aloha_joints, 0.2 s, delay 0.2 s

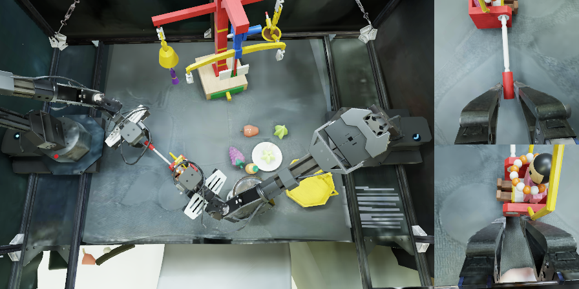R joints 28 41 -8 -55 53 103, -138 81 32, 46 54 -71, 76 -65 0, 17. L joints 20 -14 66 -58 32 112, -9 219 44, -34 -44 -83, -73 68 -6, 13. Camera -257 -3 828, 29 0 -96, -2 -100 0
[0.343, -0.243, 1.156, -1.019, 0.551, 1.959, 0.20, 0.483, 0.710, -0.147, -0.966, 0.928, 1.798, 0.27]

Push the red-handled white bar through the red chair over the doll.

[0.347, -0.246, 1.165, -1.016, 0.553, 1.958, 0.00, 0.488, 0.712, -0.148, -0.965, 0.931, 1.798, 0.26]
